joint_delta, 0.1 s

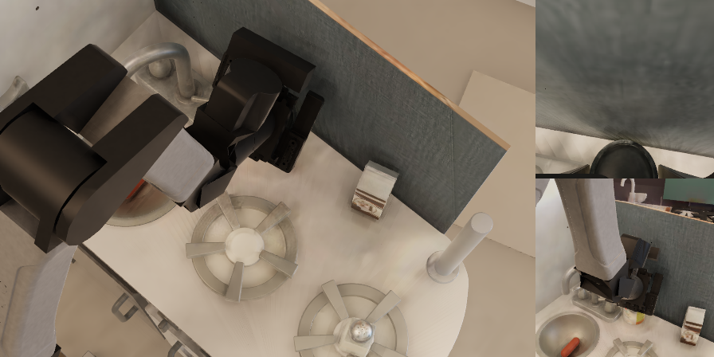R joints 0 122 43 38 -6 -5, 420 15 47, 75 11 -65, 14 -99 0, 74. Camera 96 -246 1054, 25 20 -95, 63 -78 0

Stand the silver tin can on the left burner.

R500505500508500501499
